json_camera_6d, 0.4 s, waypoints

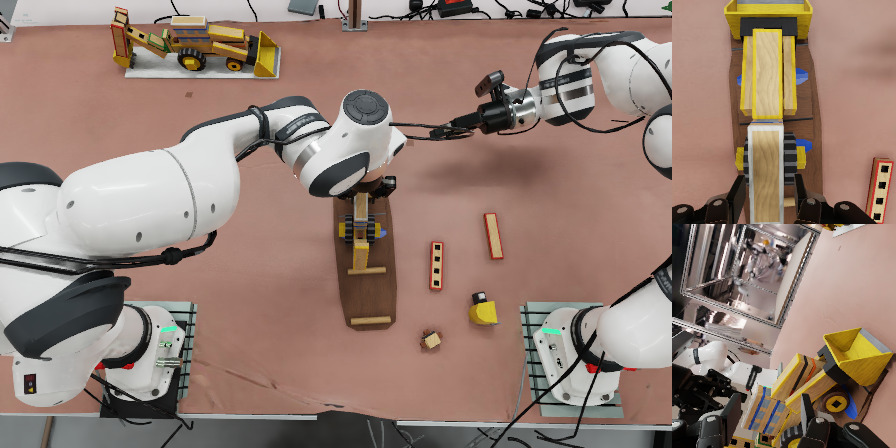R 245 -224 990, -96 25 7, 6 -4 100, 53. L 62 -58 928, 5 33 94, 100 0 -6, 44. Camera 1057, -3 -31 -95
{"right": {"position": [0.245, -0.224, 0.990], "rotation": [-0.255, -0.967, -0.023, 0.063, -0.041, 0.997], "gripper": 0.053}, "left": {"position": [0.062, -0.058, 0.928], "rotation": [0.019, -0.945, 0.326, 0.998, 0.001, -0.056], "gripper": 0.044}}

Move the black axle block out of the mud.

{"right": {"position": [0.245, -0.234, 0.961], "rotation": [-0.256, -0.966, -0.023, 0.063, -0.040, 0.997], "gripper": 0.053}, "left": {"position": [0.059, -0.067, 0.913], "rotation": [0.027, -0.948, 0.318, 0.999, 0.018, -0.032], "gripper": 0.044}}
